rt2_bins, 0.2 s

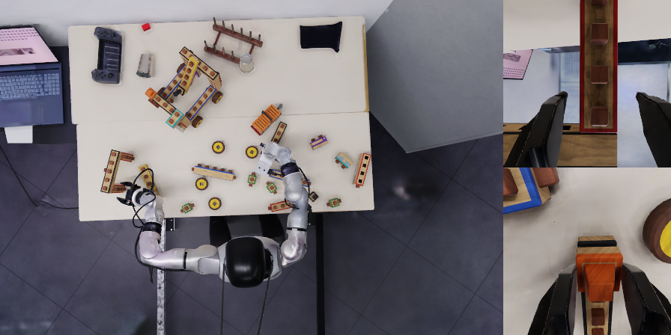R 352 -104 39, -2 2 -100, 52 85 1, 31. L 258 471 102, 28 82 -50, -95 32 -1, 51. Camera 240 -24 1505, 5 -1 -100, -9 -100 0

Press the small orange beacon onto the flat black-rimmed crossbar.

0 128 128 128 129 128 127 255 128 128 128 128 128 128 96
